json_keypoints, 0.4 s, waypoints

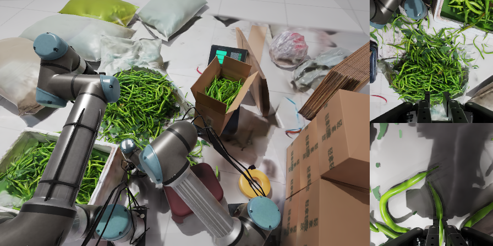R 382 299 13, 5 5 -100, -63 78 1, 8. L 503 359 621, 45 0 -89, 0 100 0, 25. Camera -136 21 1228, 57 -3 -82, -5 -100 0
{"right": {"points": [376.0, 293.7, 133.1, 390.7, 288.4, 13.3, 373.1, 310.1, 13.5]}, "left": {"points": [449.2, 358.8, 727.7, 503.4, 381.1, 620.6, 503.4, 336.2, 620.7]}}

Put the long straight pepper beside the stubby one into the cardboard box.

{"right": {"points": [378.8, 289.1, 180.8, 391.2, 286.9, 61.1, 378.7, 302.5, 61.1]}, "left": {"points": [449.3, 359.1, 727.5, 503.6, 381.0, 620.5, 503.5, 336.8, 620.6]}}
